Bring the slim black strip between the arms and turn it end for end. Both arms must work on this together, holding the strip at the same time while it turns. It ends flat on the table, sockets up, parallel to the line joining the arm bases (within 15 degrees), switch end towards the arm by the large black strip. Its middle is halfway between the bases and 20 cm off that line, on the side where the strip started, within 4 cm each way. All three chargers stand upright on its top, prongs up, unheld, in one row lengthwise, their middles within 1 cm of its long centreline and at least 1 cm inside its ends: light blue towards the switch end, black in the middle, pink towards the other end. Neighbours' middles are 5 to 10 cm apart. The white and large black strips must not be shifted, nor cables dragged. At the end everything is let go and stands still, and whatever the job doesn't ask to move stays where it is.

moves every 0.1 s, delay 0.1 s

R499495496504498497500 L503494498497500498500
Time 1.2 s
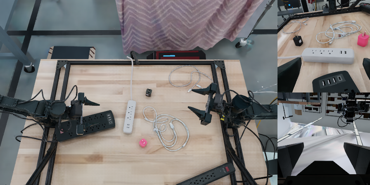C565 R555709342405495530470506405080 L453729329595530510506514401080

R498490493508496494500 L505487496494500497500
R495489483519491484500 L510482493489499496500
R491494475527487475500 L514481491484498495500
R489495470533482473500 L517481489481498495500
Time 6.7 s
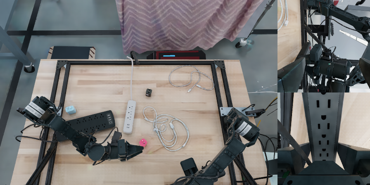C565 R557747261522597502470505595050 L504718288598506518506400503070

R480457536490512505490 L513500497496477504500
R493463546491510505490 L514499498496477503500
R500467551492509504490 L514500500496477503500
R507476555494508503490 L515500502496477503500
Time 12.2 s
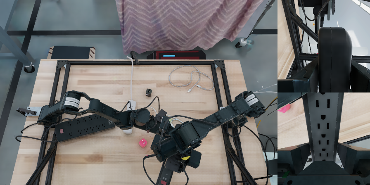C565 R531720279488597480588501453050 L545718301592501460503400504032

R478495489495530498490 L497500470497530498490
R478495488494530499490 L496498468497530498490
R478495489494530500490 L493498468497530499490
R477495489494530500490 L490499466496530500490
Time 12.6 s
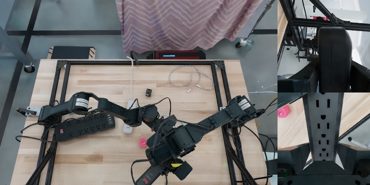C565 R522718274481596479561495421050 L544718288567495426504401510032

R476495490493530500490 L485499464496530500490
R476495490493530501490 L483499463496530501490
R478495490494527501490 L482499467496527502490
R479495491495524501490 L482498470496524501490
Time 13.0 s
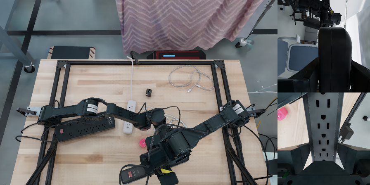C565 R513716269472594481525489404050 L538717274533489406510402515032

R486497494496516501490 L487500481498516501490
R491498496498510501490 L491500488499510501490
R497500499500505500490 L496499495499504499490
L499500498
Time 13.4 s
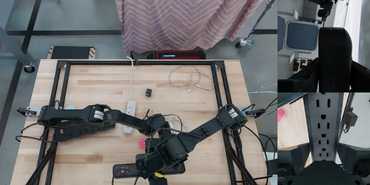C565 R508715267468593483509485401050 L534717267517486402514402516032

L500501500
hold
hold
L500501501500500500535
L500500501500500500535
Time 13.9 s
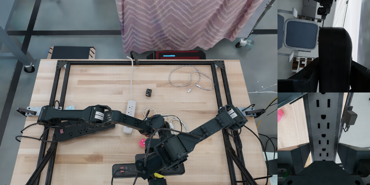C565 R508716267468593483509485401050 L534717267517486402514402517034

L500500501500500500530
L500501501500500500511
L500500508500499501500
L501499515501498501500
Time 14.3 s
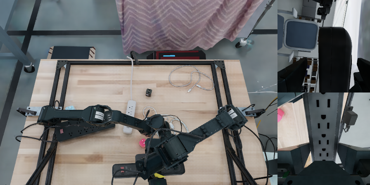C565 R509716267468593484509486401050 L534717268517486403514402517065

R498507503 L502498532501495502500
R496512506501500499490 L503496544502493501500
R493526512504501497490 L502497553503491500500
R490537516505502495490 L501496555503490499500
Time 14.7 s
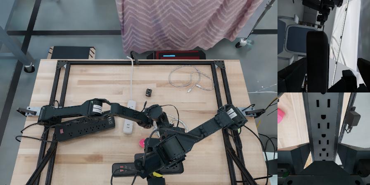C565 R507720269470594485508487401050 L535716284526489404514402515065

R490546516506503494490 L499497555504489497500
R490548516507503493490 L498498554505489496500
R492549513508503493490 L497499555507487493500
R494548511508503492490 L495500555509486492500
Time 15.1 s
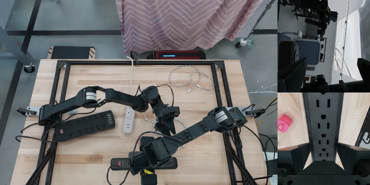C565 R504740276479598496503496400050 L534714306541493409507401510065

R496543507505502495490 L493501553514484488500
R497539504 L492503550518483485500
R498530501 L491508538523484485490
R499525500 L490510527526487486490
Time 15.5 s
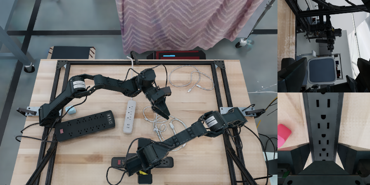C565 R503756278483599501501501400050 L531716326560505420489402485062

R499515500 L488512513529492487493
R499510501 L487515506530494489500
R500505501500500500522 L485517499530499492500
R500501500500500500522 L483518493532502493500
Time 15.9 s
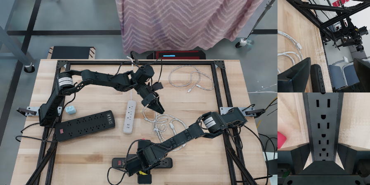C565 R502760278482598501501501400051 L525722329567528431478419446055

R500501500500500500520 L480517488531506495500
R500500500 L478519485531509496500
R503491501 L476517484530512498500
R505481502 L475517483530513499500
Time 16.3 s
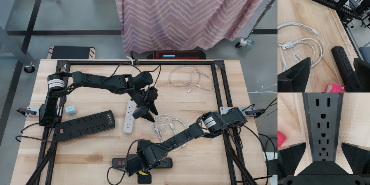C565 R503759278482598501501501400071 L516729322560553440464450421055

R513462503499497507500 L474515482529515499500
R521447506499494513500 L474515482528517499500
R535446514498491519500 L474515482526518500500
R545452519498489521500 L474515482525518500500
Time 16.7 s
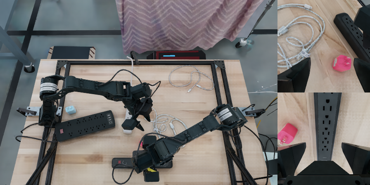C565 R511739281467594496508499400071 L505735315546574451444482419055

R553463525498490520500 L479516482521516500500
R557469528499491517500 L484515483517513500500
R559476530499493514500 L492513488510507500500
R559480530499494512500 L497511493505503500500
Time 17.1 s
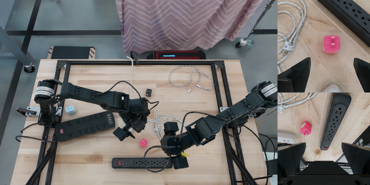C565 R533726292445583488521500402071 L497741308537585462429500430055

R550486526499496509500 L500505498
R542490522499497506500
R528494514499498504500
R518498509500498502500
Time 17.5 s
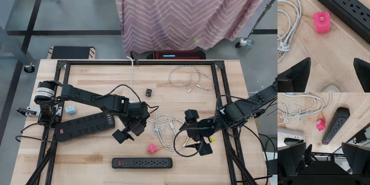C565 R549721302438577484525501403071 L497743307537585463429501430055

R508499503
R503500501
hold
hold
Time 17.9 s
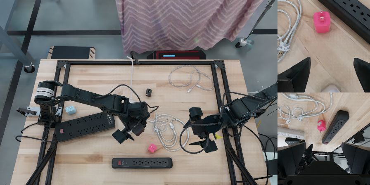C565 R551720302437576484527501404071 L497743307537585463429501430055

L507500495500498500500
L515500490499496500500
L526504482499493500500
L534509478499490500500
L532518478500491500500
